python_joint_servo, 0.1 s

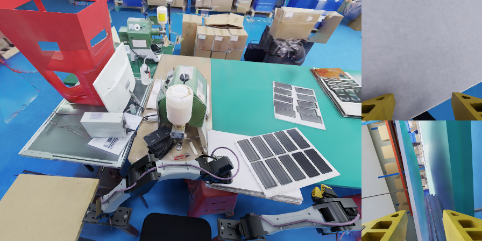R joints -81 142 66 63 -73 87, 229 -742 38, 99 -13 -7, -4 17 -98, 34. L joints -69 131 104 -27 -1 -65, 210 -227 73, 22 -54 -81, -13 -84 52, 53. Camera -127 -16 888, 65 4 -76, 10 -99 3
right.servo_j([-1.411, 2.472, 1.145, 1.099, -1.276, 1.516])
right.gripper.move(0.034)
left.servo_j([-1.203, 2.278, 1.809, -0.480, -0.012, -1.129])
left.gripper.move(0.053)

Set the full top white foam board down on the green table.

right.servo_j([-1.432, 2.365, 0.899, 1.301, -1.317, 1.439])
left.servo_j([-1.198, 2.304, 1.788, -0.515, -0.008, -1.126])
left.gripper.move(0.054)
